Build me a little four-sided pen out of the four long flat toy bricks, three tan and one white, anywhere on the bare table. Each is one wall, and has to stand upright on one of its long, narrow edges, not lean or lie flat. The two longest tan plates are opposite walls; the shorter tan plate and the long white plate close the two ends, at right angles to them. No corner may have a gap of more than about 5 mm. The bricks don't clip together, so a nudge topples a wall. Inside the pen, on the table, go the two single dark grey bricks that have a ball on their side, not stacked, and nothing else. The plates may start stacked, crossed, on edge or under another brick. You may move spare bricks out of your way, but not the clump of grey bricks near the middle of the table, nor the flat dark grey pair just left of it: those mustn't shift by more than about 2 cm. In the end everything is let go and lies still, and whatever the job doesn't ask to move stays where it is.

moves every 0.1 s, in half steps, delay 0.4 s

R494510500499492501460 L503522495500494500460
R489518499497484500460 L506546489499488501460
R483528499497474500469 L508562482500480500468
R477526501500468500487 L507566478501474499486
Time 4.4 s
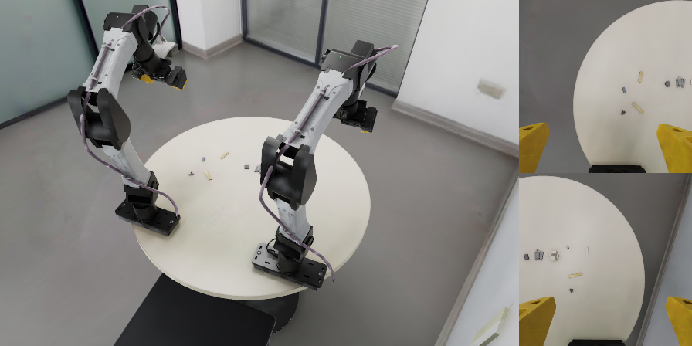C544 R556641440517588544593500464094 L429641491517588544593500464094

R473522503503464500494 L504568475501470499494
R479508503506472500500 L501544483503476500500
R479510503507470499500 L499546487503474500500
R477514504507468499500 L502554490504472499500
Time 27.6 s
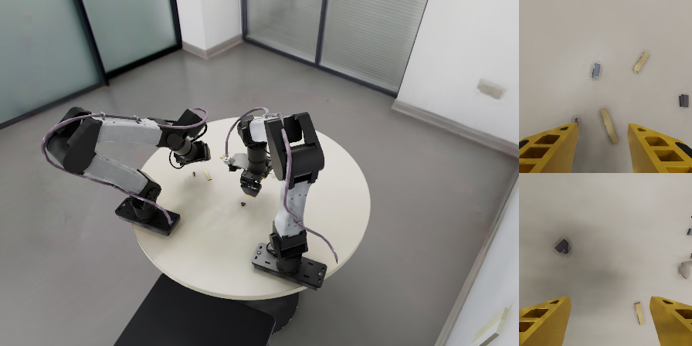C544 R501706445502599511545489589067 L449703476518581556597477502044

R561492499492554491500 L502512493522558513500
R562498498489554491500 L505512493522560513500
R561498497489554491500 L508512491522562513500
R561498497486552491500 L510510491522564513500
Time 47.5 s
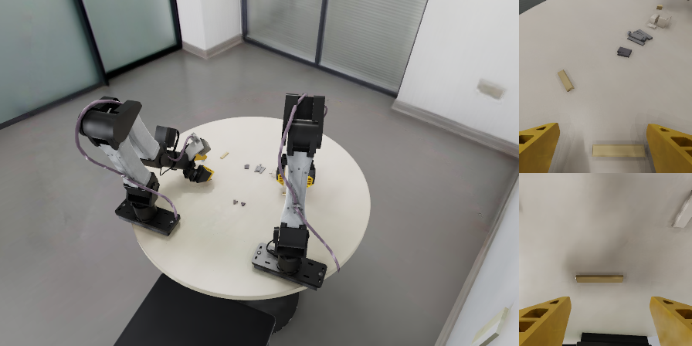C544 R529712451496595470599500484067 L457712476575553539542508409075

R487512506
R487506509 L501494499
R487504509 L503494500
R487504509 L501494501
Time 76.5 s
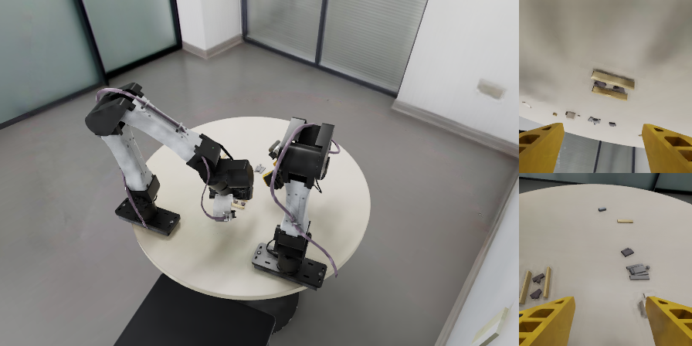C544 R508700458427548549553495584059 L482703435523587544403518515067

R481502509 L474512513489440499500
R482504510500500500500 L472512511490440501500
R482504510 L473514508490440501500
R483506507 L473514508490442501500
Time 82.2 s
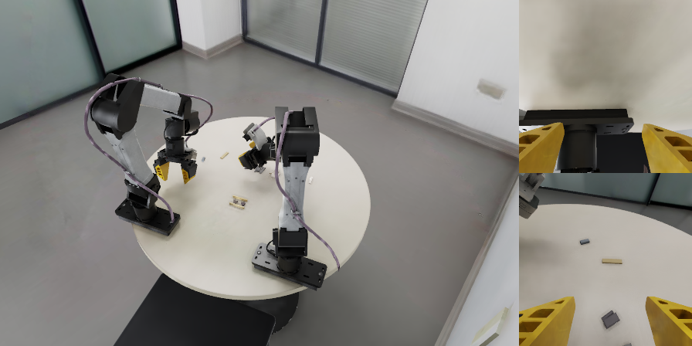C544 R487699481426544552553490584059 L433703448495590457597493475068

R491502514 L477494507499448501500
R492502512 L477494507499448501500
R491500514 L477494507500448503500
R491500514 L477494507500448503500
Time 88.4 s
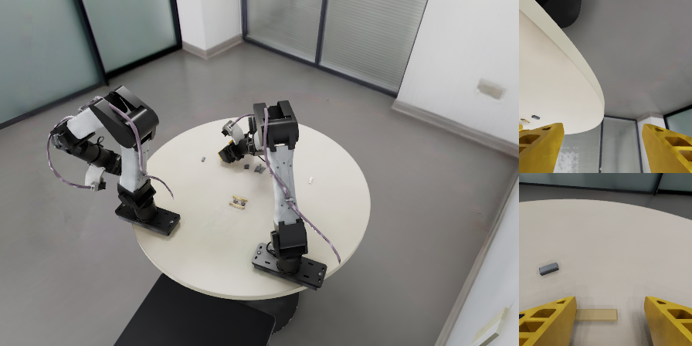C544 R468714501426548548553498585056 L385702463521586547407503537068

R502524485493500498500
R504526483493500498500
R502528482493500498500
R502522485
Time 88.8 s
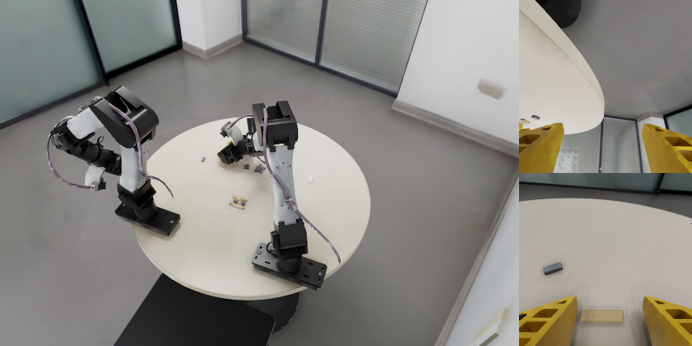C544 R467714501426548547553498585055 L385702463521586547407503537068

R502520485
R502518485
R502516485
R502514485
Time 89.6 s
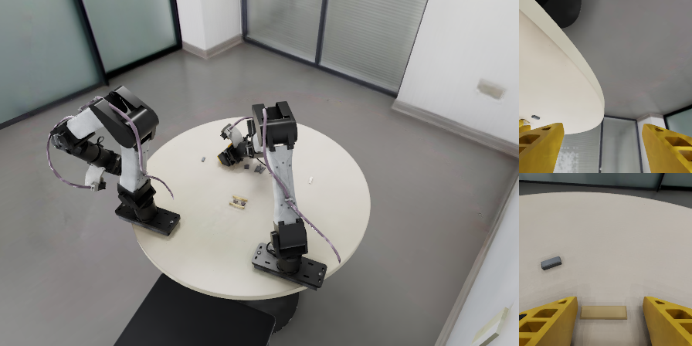C544 R467717500426550546553500585055 L385702463521586547407503537068

hold
hold
R499502499499500501495
R499502499500500500495
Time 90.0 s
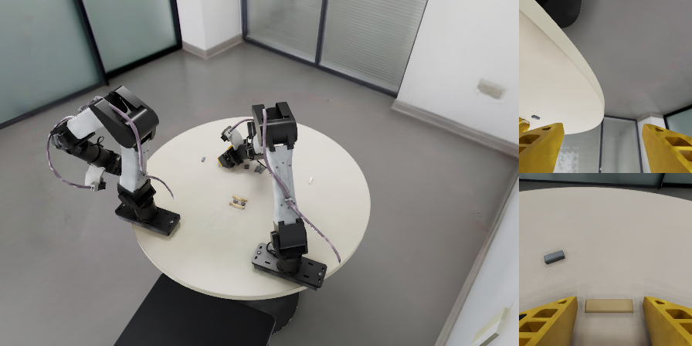C544 R467718498426550545553500585055 L385702463521586547407503537068

R499502499500500500492
R500502497497500500492
R499502499497500500492
R500502500497500500492
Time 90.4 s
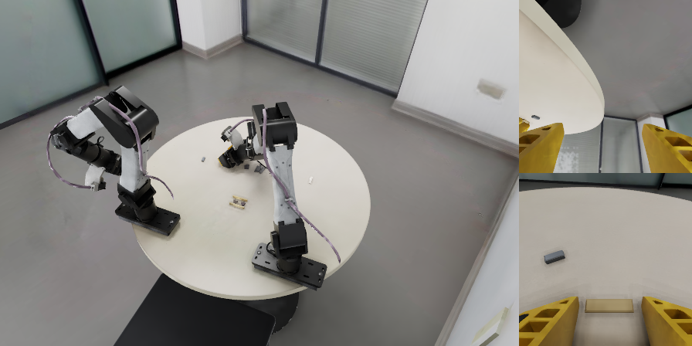C544 R467718498426550546553500585052 L385702463521586547407503537068

R500502500499500501492
R500502500500500500492
R500502500497500500495
R500502500497500500495
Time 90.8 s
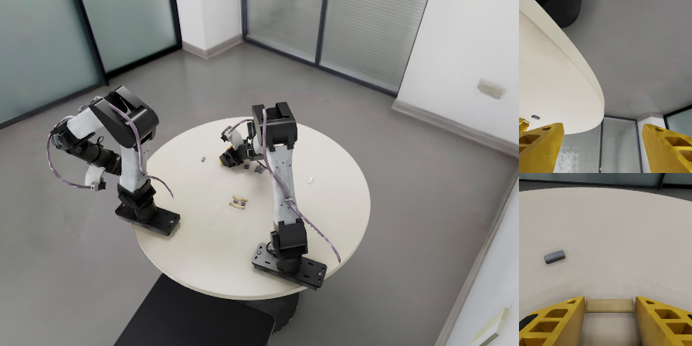C544 R467718498426550546553500585040 L385702463521586547407503537068

R500500500500500500506
hold
hold
hold
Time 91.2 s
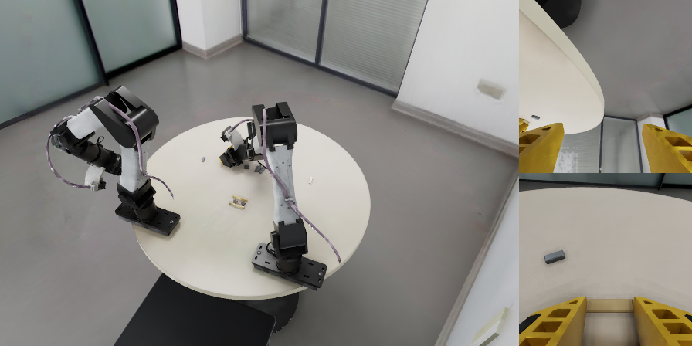C544 R467718498426550546553500585038 L385702463521586547407503537068

R500488503 L505500503499508501500
R498476504504500502500 L509502508496516501500
R498454510511500503500 L519502515493532504500
R498438513514500504500 L527506519488544505500
R497420511517500501500 L532510517487550506500
R497404511521498500500 L529510514485552508500
R497394505522498494500 L530510513485554510500
R500396497521498487500 L528512513485554510500
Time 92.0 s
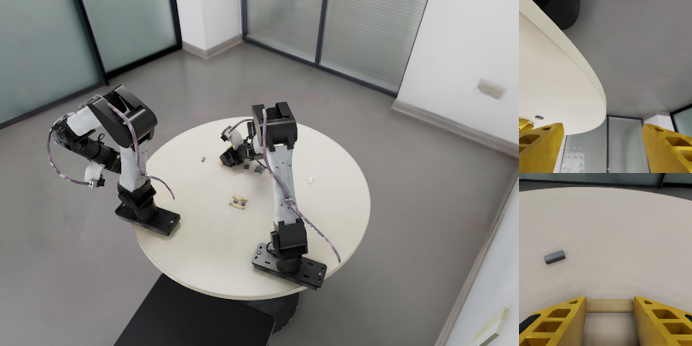C544 R467718498426550545553501585038 L386701465523586545411501545068

R502406487517498480500 L528512513487554512500
R504412483517498474500 L526512511487554512500
R507422483516498470500 L526512511488556513500
R508426485516496470500 L523512511488556513500
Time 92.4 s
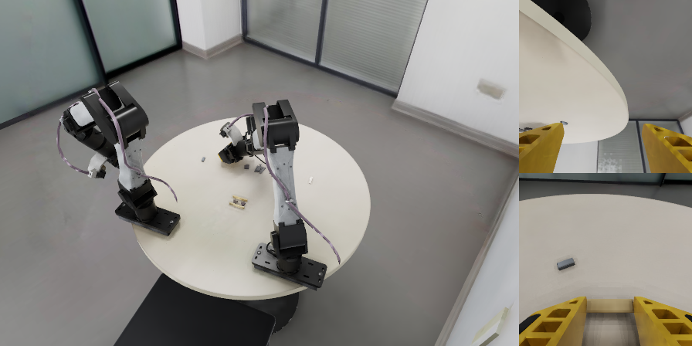C544 R467713496427553544553502585038 L391701470531589534426501567068

R508432488516496470500 L523512511489556515500
R506432495517496468500 L523512511489556515500
R503430500517496468500 L523512511491556516500
R504430502517496471500 L523512511491556516500
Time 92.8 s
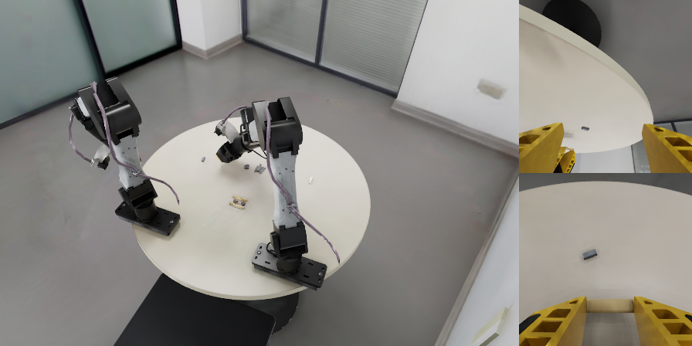C544 R467708488435566537551502586038 L396701474534591521448500585068

R504432502517498471500 L521512511491556516500
R506436500514498471500 L521512511492556518500
R503436500514498471500 L519512512492556518500
R501438501516498473500 L521512511495556518500
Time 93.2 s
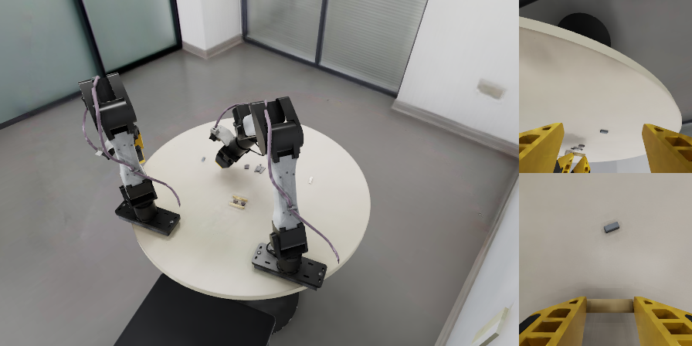C544 R468708479448581528548501588038 L401701478533594510474499597068

R503438500514498474500 L519512512495556518500
R501438499513498472500 L519512512495556518500
R500440500513498475500 L518512514498556518500
R499442501513500475500 L518512514498556518500
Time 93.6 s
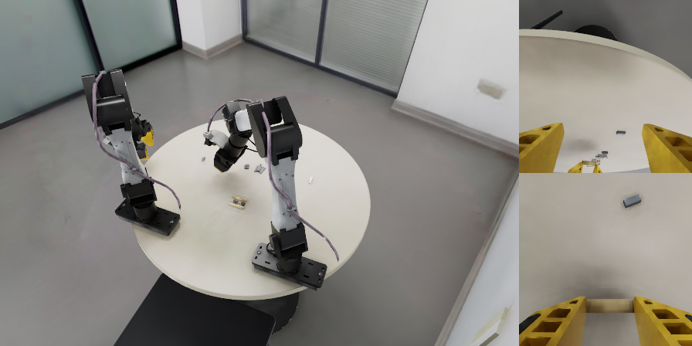C544 R469707471463591520546499589038 L406701481528596501502498600068

R500448497510500475500 L516512515498558518500
R500452497510502475500 L517512517500558518500
R499466496507502475500 L516512515500558518500
R499480493503502473500 L516512515502558517500
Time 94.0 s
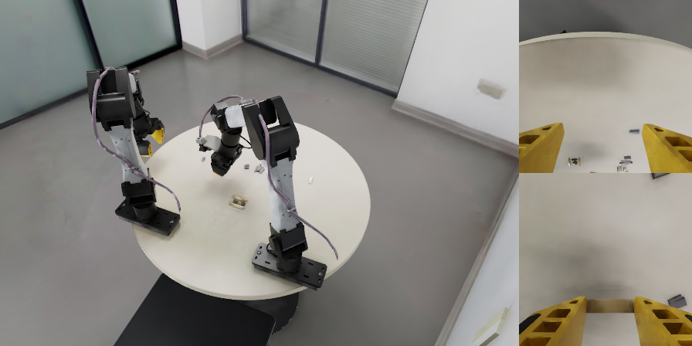C544 R470706464480597512542498591038 L410701485522598496529497596068

R501498489499502469500 L514512519502558517500
R501508486496502466500 L516512521503558516500
R501514486494500466500 L517512525505558517500
R501516489496500469500 L517512522506556516500
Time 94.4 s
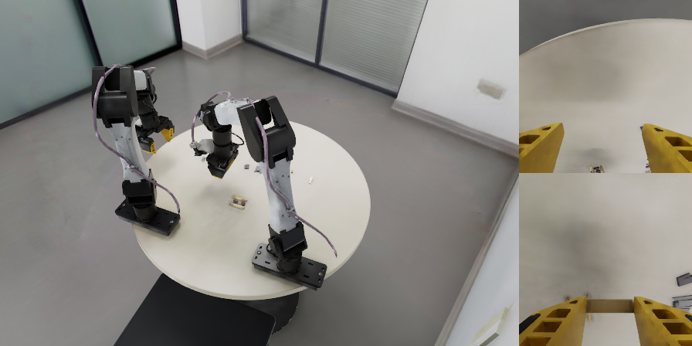C544 R471702457497600506540496592038 L415701488514599494555497584068

R497508503503500479500 L509512516503544513500
R497508508504500483500 L504512510501536513500
R497506511505500488500 L502512509501530513500
R497508508502500487500 L504512510501526510500
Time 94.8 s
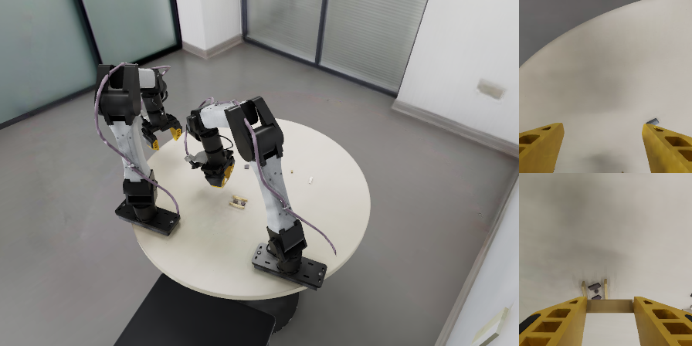C544 R472706449518598494538499593038 L419701492508600495576497565068

R495508507503500489500 L502510509501524510500
R492506512505498493500 L501510507500518508500
R492504515507498496500 L500512506500516508500
R493504517506498498500 L500512506500512508500
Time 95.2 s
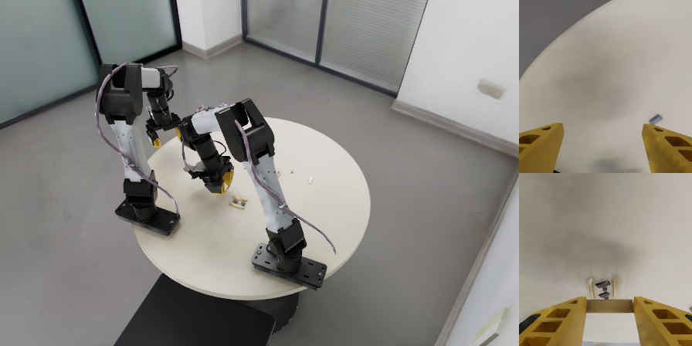C544 R474710445530595488537500593038 L421701494505600497586497552068

R493504517506498498500 L500512503500512508500
R495506515504498496500 L500512503497512508500
R492500518506498500500 L499512501497510508500
R489496521508498503500 L499512501497508508500
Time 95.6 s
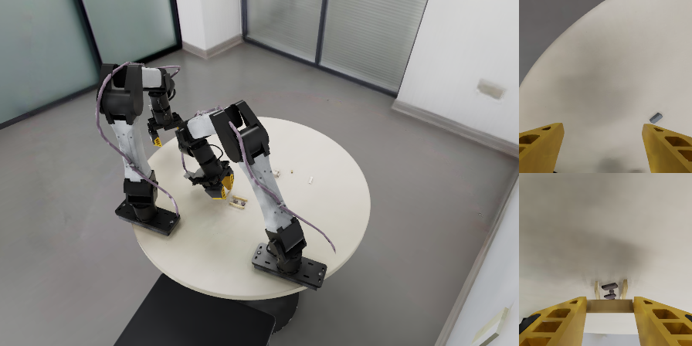C544 R474713443537592485537500593038 L421701495504600498589497545068

R489492523510498505500 L497512500497506508500
R489492523510498505500 L497512500497506508500
R489492523510498505500 L497510500498504507500
R489492523510498505500 L497506500
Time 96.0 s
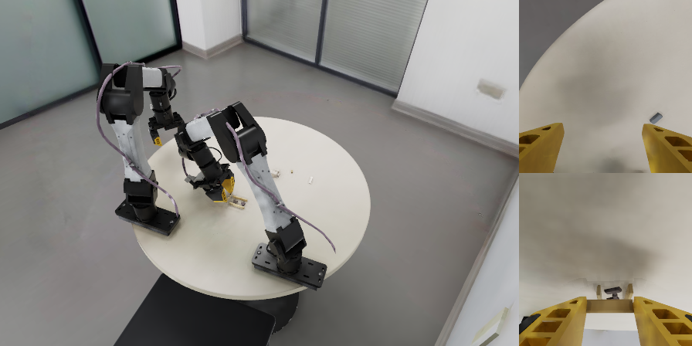C544 R475715442540590483537501593038 L422701496504600499590497543068

R492494518508498503500
R494496514505498503500
R497496508
R497496505
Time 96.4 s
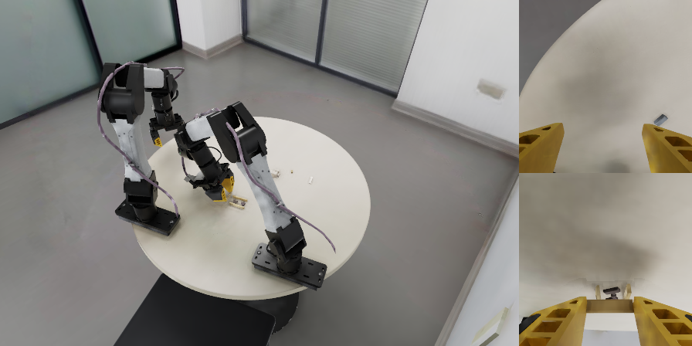C544 R475714442540590484537501593038 L421702496501600498591500541068

R498498504
hold
hold
hold
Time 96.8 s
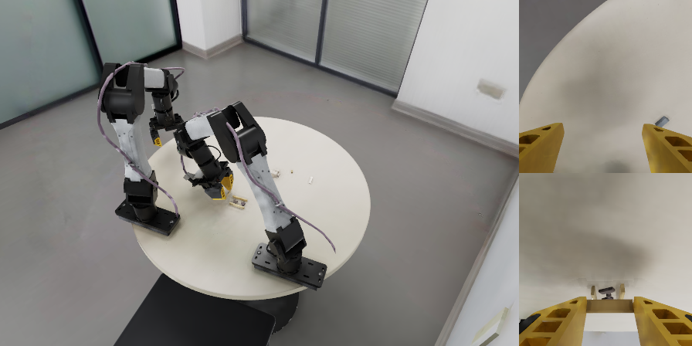C544 R474714444539591486537499593038 L421702496500600498591501540068

hold
R503506497497500497500
R506512495496500496500
R506514495496500496500
R507520493493500493500
R510526491492500491500
R509526492492500491500
R510522491493500493500
R509520492493500493500
R510516491493500493500
R513514491495500491500
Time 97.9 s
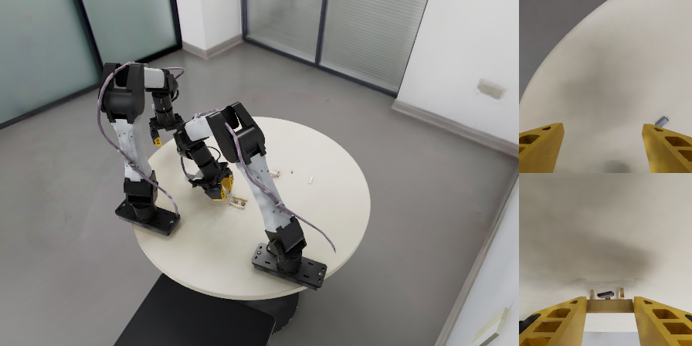C544 R474716444541590485537499593038 L421702496500600498592501540068

R512510492496500493500
R512510492495500494500
R510510491495502494500
R509510489495502494500
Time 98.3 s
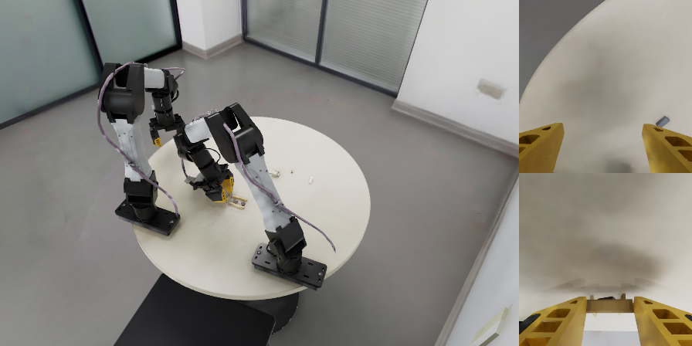C544 R475717444542589484536500593039 L421702496500600498592501540068

R508510491495500494500
R508510491495500494500
R509508492496502496500
R506504495
R504502496
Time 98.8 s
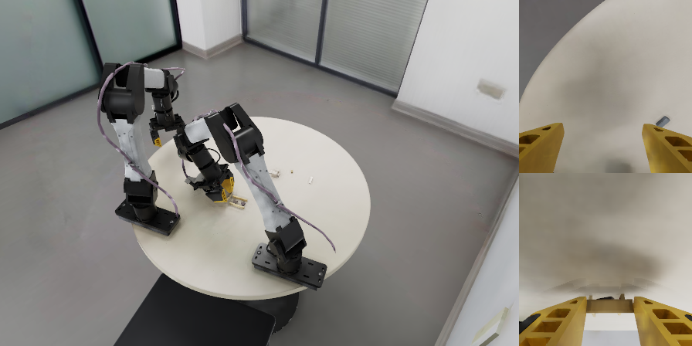C544 R475717444543589484536499593039 L421703496500600498592501540068

R503502495
R503502495
R504502496
R504502496
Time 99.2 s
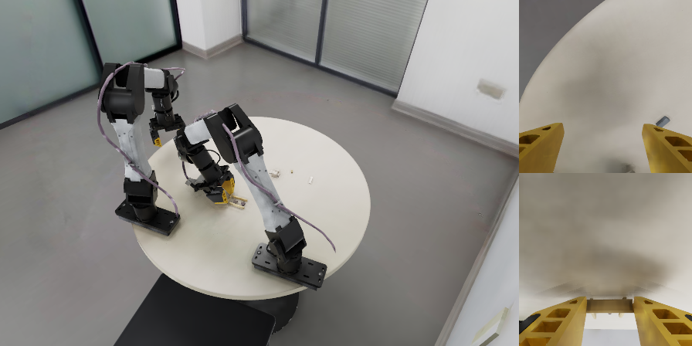C544 R476718443544588483536500593039 L421703495500600498592501540068

R503502495
R503502495
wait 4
R499500501500500500518
R499500501500500500518
R499500501500500500510
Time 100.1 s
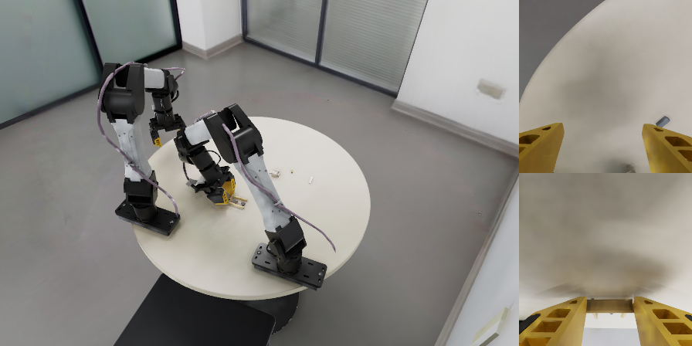C544 R476718443544588482537500593039 L421703495500600498592501540068

hold
hold
hold
R497490505503500503500
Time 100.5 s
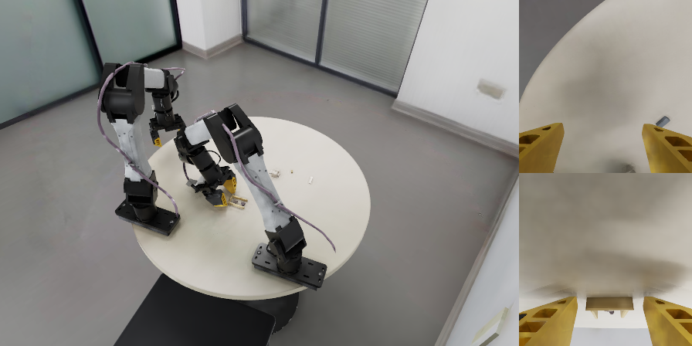C544 R476718443545588482537500593055 L421703495500600498592501540068

R494482508505500506500
R489466512508500509500
R486452515513498512500
R484454515515498514500
R485458516513498512500
R488468513509500510500
R491476511508500509500
R491476511508500509500
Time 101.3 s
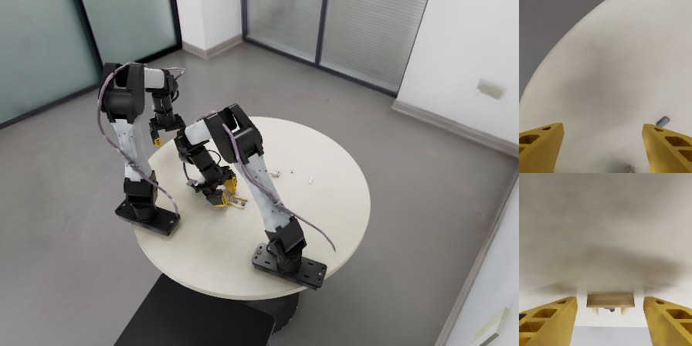C544 R476717442544588482537500593055 L421703495500600498592501540068

R490476509508498509500
R491480508507498507500
R493486507504498504500
R496496504
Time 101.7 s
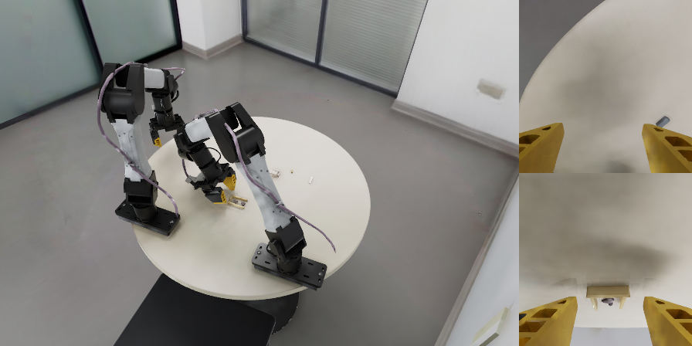C544 R476715443543589484537499593055 L421703495500600498592501540068

R496500504
R497500503
R497500503
hold
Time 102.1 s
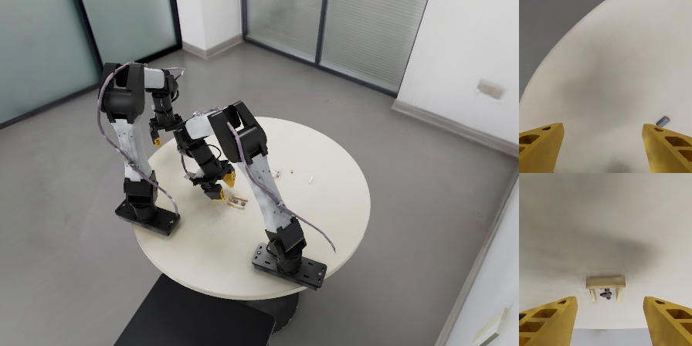C544 R475713444541590486537497593055 L421703495500600498592501540068

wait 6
R507486499504506504500 L514486501510508499495
R514472498508510509500 L530470500518514500495
R533456489512520513500 L554468495525528501492
R555452481512530516500 L570468494531538502492
R575468470509542513500 L571480490528540504492
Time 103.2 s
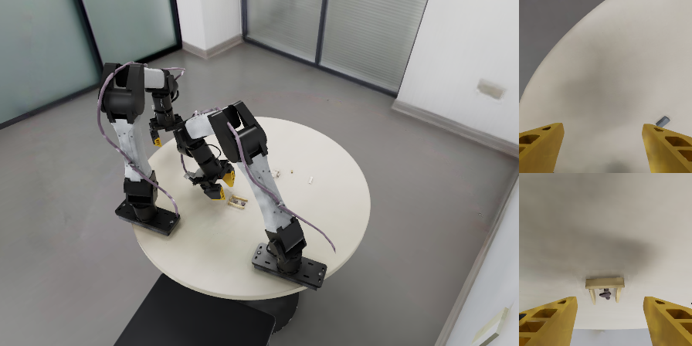C544 R475712444540591487536497593055 L421703496500600498592501540067

R584488462504546510500 L566486487524538506494
R569502460498540507500 L543488491518528505500
R568508459495540507500 L542486493520528504500
R572512457495542507500 L548484494524532503500
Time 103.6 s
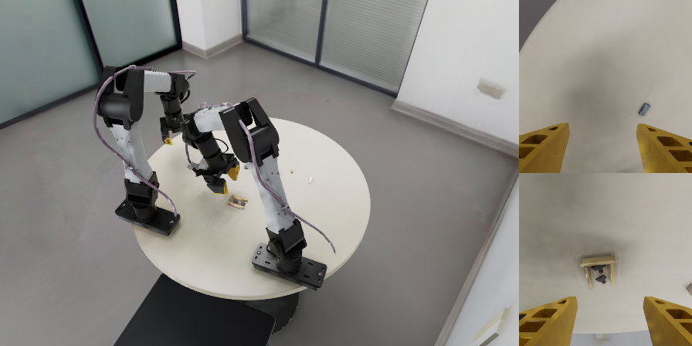C544 R479704444532595493543492590055 L432701494502600510597496524057

R565510458494538505500 L543484494521528503500
R568510459497540505500 L546484494521530503500
R571512456497542505500 L550486496523530501500
R565512458494538505500 L544484496521528503500
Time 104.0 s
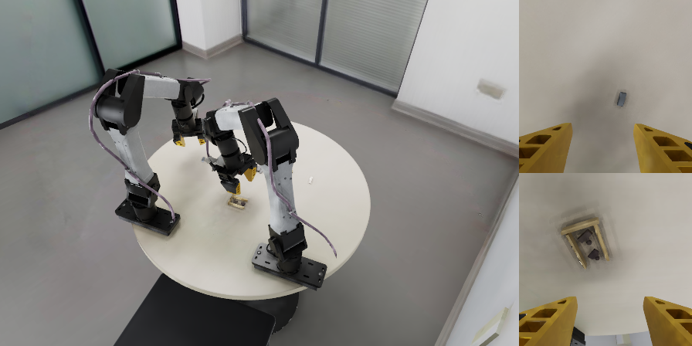C544 R490702441525596491560492579055 L442701492504598518600495506053

R565512458497538505500 L544484493521528500500
R568514456497540505500 L551484495523532499500
R562512455496538504500 L546484494520528498500
R562512455496538504500 L547484493520530498500
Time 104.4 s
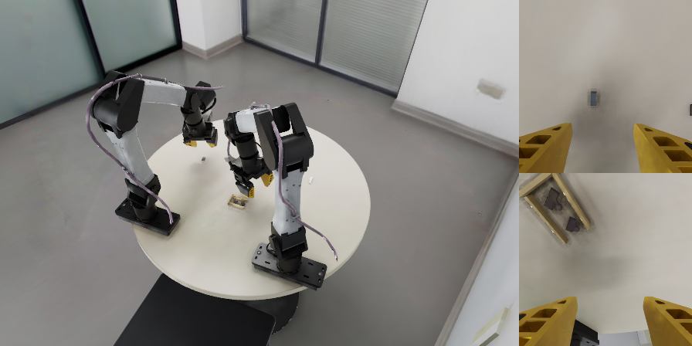C544 R502702436520597488575493566055 L452701490509596526599494487053

R565514453494540505500 L553484493523532499500
R559514455494536505500 L547482493521528497500
R559514455494534505500 L547484493521528497500
R562514453494536505500 L553484493520530496500
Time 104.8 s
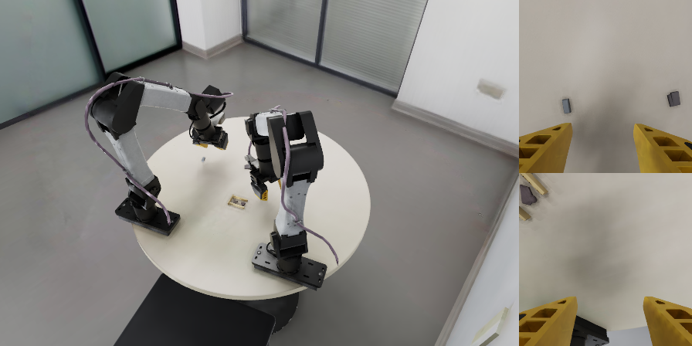C544 R513702432515598487586493551055 L462701488516593532595494471053

R555514456494530505500 L547484493519528497500
R554514455494530505500 L550486493519530497500
R561514451493534507500 L556492491517534495500
R551514455493530507500 L549496492516530497500
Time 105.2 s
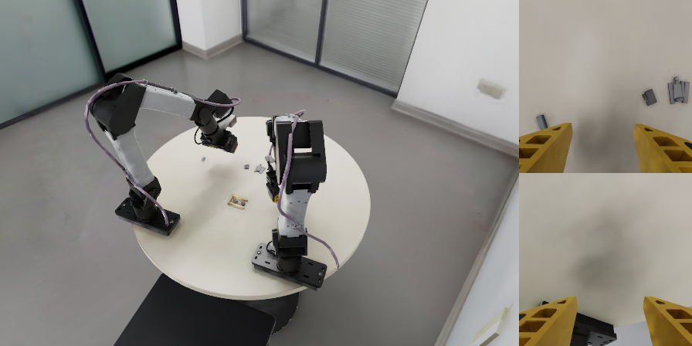C544 R524702428511598485595494531055 L471701487525589537589494455053

R552514454493530507500 L550502485513532497500
R557516450493532507500 L558504484513536497500
R547516453494528508500 L552502483510532496500
R547516453494528508500 L556502482510534496500
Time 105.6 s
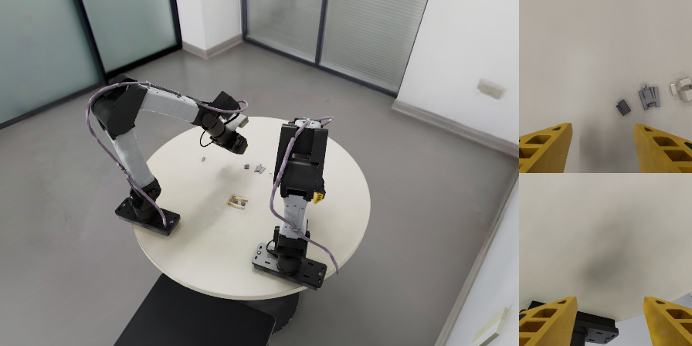C544 R536702423507598484599495511055 L481699486535584542580496441053

R552516454494530508500 L563498481512538492500
R542516460494526508500 L555498483510534494500
R542514466495524510500 L562498480512538492500
R547512472497526508500 L576496480513544488500
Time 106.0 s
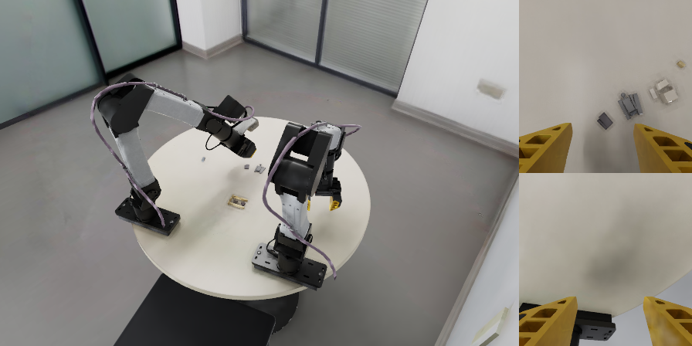C544 R546702418503598483600496493055 L490699484545579541570498428053

R544508480498524507500 L588496475513550488500
R531508486500516506500 L592492474512552487500
R515508492500508506500 L600478478515554481500
R504508496500504506500 L606470481515556478500
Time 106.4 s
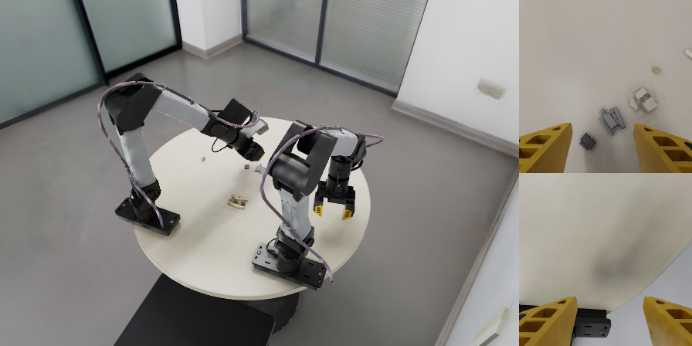C544 R555702412498598482597498476055 L500700482555574538556500417053

R500508500498502507500 L605478476513556478500
R499508499498504507500 L603488475510556481500
R499510499498504507500 L599496470507556481500
R496510498498504507500 L599498470507558481500
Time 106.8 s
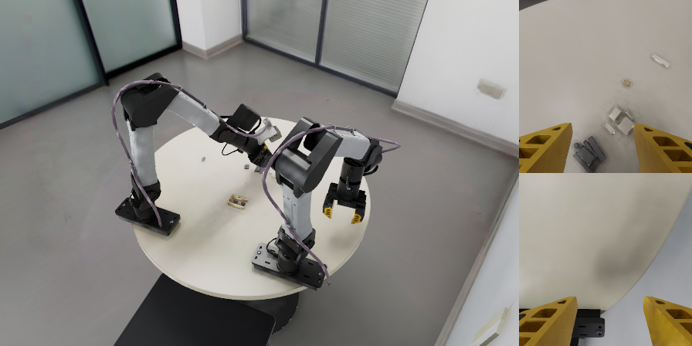C544 R560702409496598482595498468056 L512702478567569526535502406053

R496508498 L572490476505544485500
R497504500 L569492476504542483500
L572492479502540482500
L569496481501538483500
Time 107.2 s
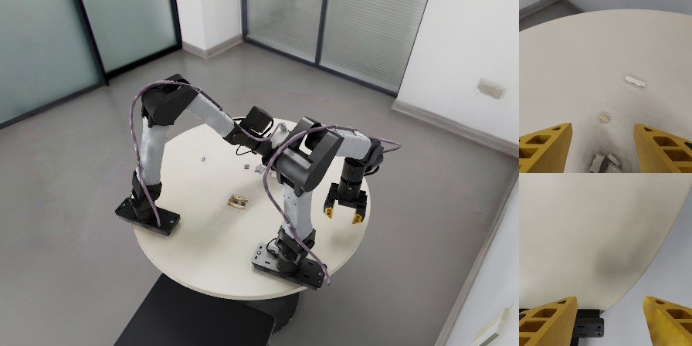C544 R560703409495598482595499467056 L527705475577563510510503401053

L556500479499534487500
L548498482499530487500
L542496484499526490500
L536498487498522491500
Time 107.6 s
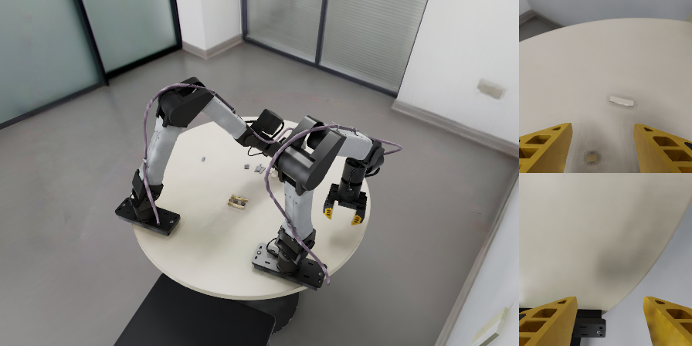C544 R560703409493598482594500467056 L537709472580559494491502400053

L530492489500518492500
L525492492500516492500
L520494493499514493500
L520498493498512494500
